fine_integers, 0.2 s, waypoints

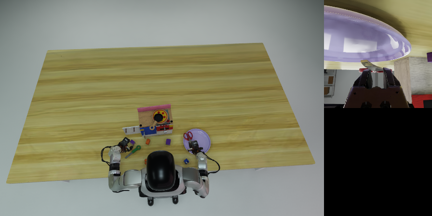R 258 -209 52, 81 25 -53, -31 95 -1, 15. L 263 218 63, 51 -40 -76, 61 79 0, 53. Camera -110 -7 1299, 46 -1 -89, -4 -100 -1
25813,-20934,5194,-3352,21041,1724,1508,26317,21818,6274,7959,23278,-2921,5263

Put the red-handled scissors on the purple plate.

27487,-24851,5696,-904,20959,555,0,26320,21817,6274,7946,23278,-2929,5248
